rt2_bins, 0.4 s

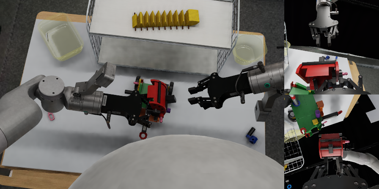R 372 -66 233, -16 86 -49, -96 -2 28, 23. L 330 26 204, 0 -99 -14, -96 -4 27, 5. Camera 96 34 1021, 32 4 -95, 11 -99 0

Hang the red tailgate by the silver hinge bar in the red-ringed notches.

0 128 135 124 117 129 133 175 128 128 128 128 128 128 255
